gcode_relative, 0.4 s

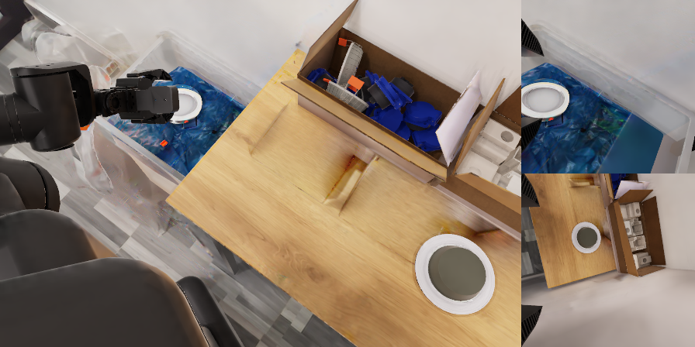R 264 -229 447, 57 9 -81, 15 -99 0, 94. L 261 521 -114, 58 26 -77, -44 -70 -56, 65. Camera 167 -4 674, 20 30 -93, 83 -55 0

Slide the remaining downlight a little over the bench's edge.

T2 G91 G1 X-1.8 Y-56.3 Z76.9 A-12.2 B-2.3 C-1.0 S64.9
